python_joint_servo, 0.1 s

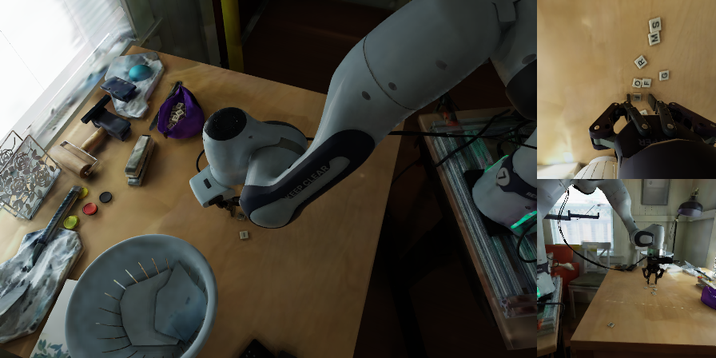R joints 12 40 -15 -109 18 147 -85, 615 -37 16, -2 0 -100, -94 33 2, 45. Camera 586 342 821, -4 -50 -86, -100 10 0
arm.servo_j([0.207, 0.704, -0.269, -1.906, 0.306, 2.557, -1.482])
arm.gripper.move(0.045)

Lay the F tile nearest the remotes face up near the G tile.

arm.servo_j([0.199, 0.705, -0.260, -1.913, 0.311, 2.584, -1.487])
